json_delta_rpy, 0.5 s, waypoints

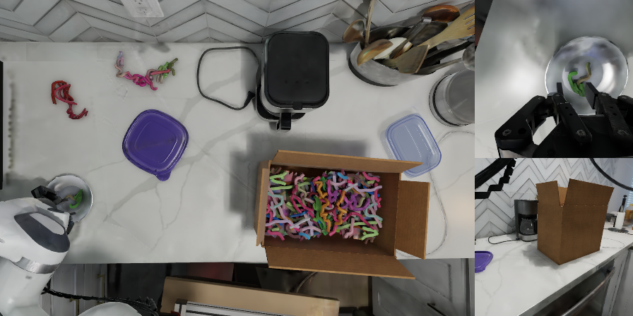R 372 564 63, -2 0 -100, 78 63 -2, 37. Camera 542 154 967, 3 -2 -100, 15 -99 3

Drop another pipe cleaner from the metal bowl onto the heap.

{"arm": {"position": {"x": -0.6, "y": 2.1, "z": -15.0}, "rotation": {"roll": 0.2, "pitch": -1.4, "yaw": 0.2}, "grip": 0.43}}
